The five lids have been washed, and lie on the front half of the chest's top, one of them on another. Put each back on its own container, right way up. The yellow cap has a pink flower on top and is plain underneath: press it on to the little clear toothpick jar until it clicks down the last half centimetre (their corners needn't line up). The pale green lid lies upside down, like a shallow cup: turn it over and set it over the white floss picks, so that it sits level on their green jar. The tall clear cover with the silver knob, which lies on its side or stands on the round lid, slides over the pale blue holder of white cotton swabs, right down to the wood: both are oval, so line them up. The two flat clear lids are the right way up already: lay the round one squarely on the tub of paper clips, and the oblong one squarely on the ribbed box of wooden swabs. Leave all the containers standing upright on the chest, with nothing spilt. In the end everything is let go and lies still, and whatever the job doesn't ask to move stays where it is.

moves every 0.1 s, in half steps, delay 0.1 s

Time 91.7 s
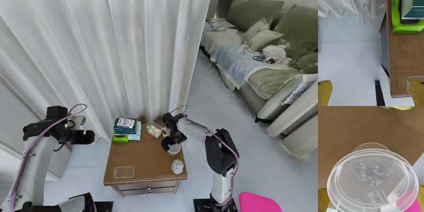C546 R524691350503600501585497553094 L410647339503590543600496501085

hold
R500498498
R498492498
R498484498
R498466498
R498450500
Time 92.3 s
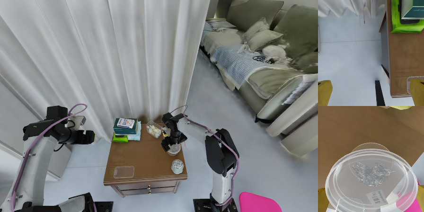C546 R524691350503600500585497553094 L410647339503590543600496501085

R482438497504494502500
R469434489506488504500
R428440466507472511500
R392446443509456515500
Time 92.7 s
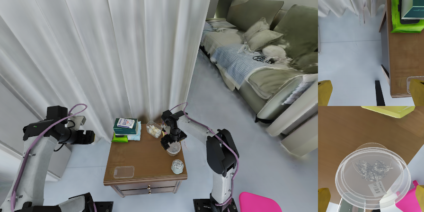C546 R522686350502600501583497555094 L410647339503590543600496501085

R359456429513442519500
R345462426514436525500
R339474433516434529500
R336482439516436531500
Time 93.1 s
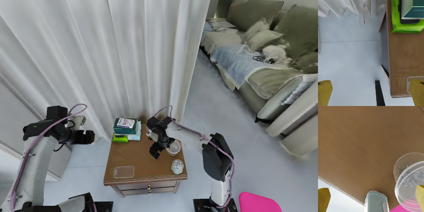C546 R504684338497600504563499577094 L410647339503590543600496501085

R332498443514436531500
R328514440512434529500
R330532438510434529493
R330536438510434531493
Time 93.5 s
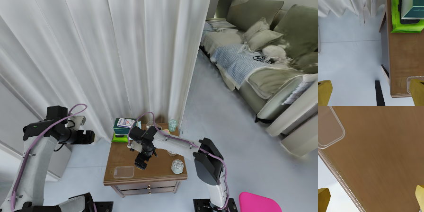C546 R481685327484598506534500594093 L410647339503590543600496501085

R344542443510438531495
R353546450510444531500
R390544465506458525500
R418540477504472520500
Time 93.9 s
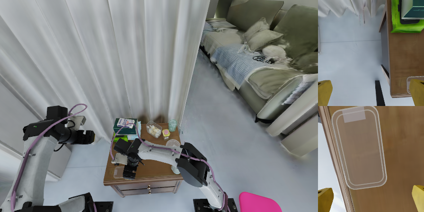C546 R462696318474597502505499600087 L410647339503590543600496501085

R445516490503484518500
R458498495503490516500
R469490491501494512500
R475492490499494510500
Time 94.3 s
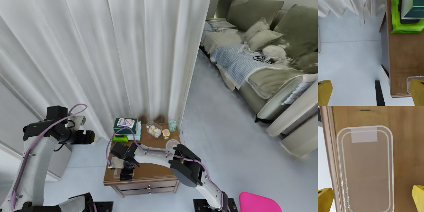C546 R457701317469595502497497600087 L410647339503590543600496501085

R479492488499496508500
R479492488497496508500
R483494489498496506500
R487494491
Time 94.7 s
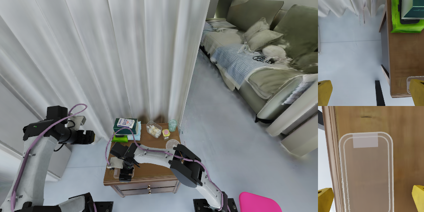C546 R455700317467595502496497600087 L410647339503590543600496501085

R490496497
R494496502
R496498502
hold
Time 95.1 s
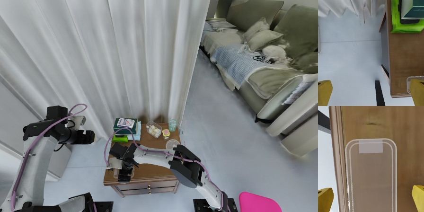C546 R454700316466594501495497600087 L410647339503590543600496501085

hold
hold
hold
hold
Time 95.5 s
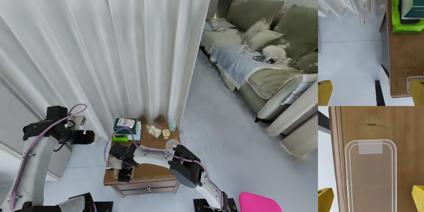C546 R454700316466594501495498600087 L410647339503590543600496501085

hold
R500510500
R500520500
R500528500
R502532498
R506528498
R508522497
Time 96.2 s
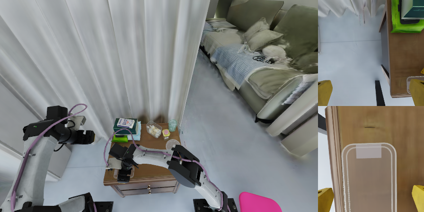C546 R452702316465594501495497600087 L410647339503590543600496501085

R510518497
R510516497
R510516495
R512516495
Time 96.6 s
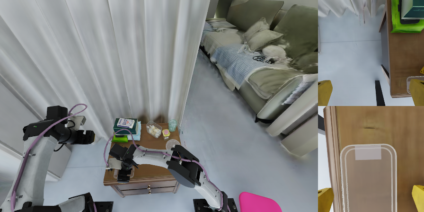C546 R452702316464593501495497600087 L410647339503590543600496501085

R510514495
R506508496
hold
hold
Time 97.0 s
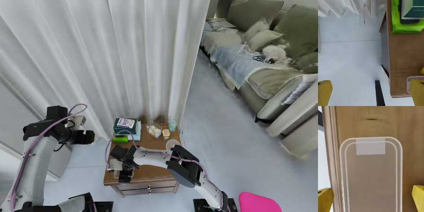C546 R454704316466594500495498600087 L410647339503590543600496501085

hold
hold
R500498502502500500460
R500498502502500500460
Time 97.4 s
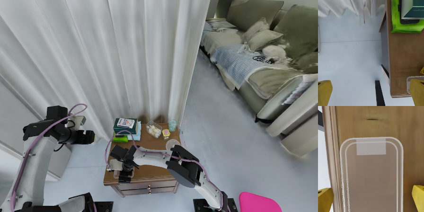C546 R454705316466594500495498600077 L410647339503590543600496501085

R500498502502500500480
R500498502502500500490
R500498502502500500490
R500498502500500500490
R503482508504502506490
R507466515505504512490
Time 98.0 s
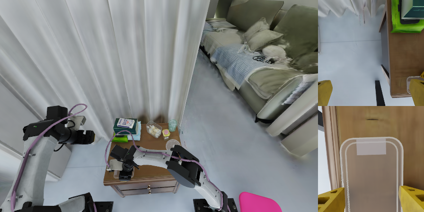C546 R454705316466594501495497600057 L410647339503590543600496501085

R523434540508512521490
R535404565512518527490
R545370596513526533490
R543344620517532539490
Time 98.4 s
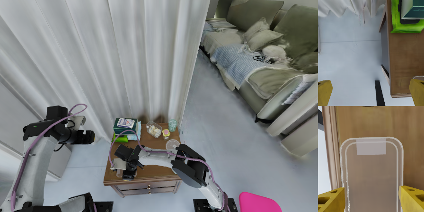C546 R459701318462592504498495600057 L410647339503590543600496501085

R544340628517536537490
R552352625516536531490
R561372621510536523490
R567382622507536517490
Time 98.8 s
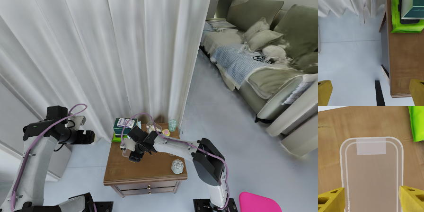C546 R467682337451585519517489598057 L410647339503590543600496501085

R570384624503538510490
R574380624502538506490
R580400625494540498490
R588436623487542491490
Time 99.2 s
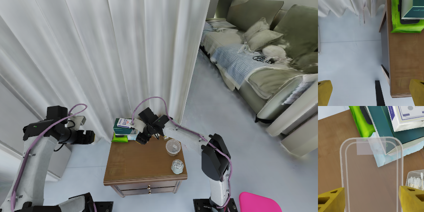C546 R476666359451581531537487592057 L410647339503590543600496501085

R591508616472540478490
R596564602460540471490
R579604566458530471490
R566620533462522473490
